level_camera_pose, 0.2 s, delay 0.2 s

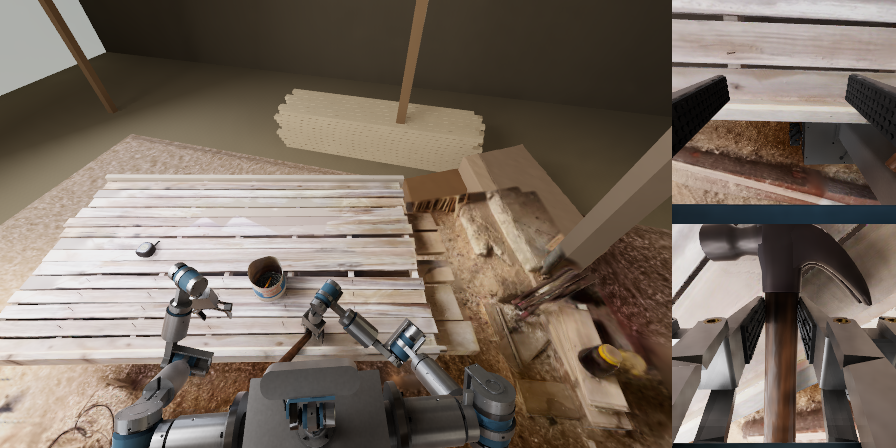R -112 1207 452, -15 98 13, 77 20 -61, 27. L -464 1078 465, 1 100 4, 100 -1 6, 93. Camera 1360, 0 75 66, 100 0 0
R472802363485598513577520439027 L384770366501600504600499506093

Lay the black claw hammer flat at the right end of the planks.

R476788365484598513577521439000
